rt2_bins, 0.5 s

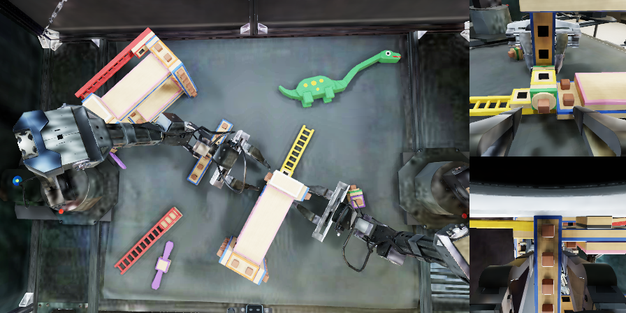R -16 -105 53, 46 87 -17, -88 47 0, 31. L 27 -15 52, -47 -84 -28, -87 49 0, 52. Camera -6 5 862, 10 6 -99, 0 -100 -6

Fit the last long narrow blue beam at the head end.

0 128 128 128 128 128 128 255 172 142 138 147 120 176 31
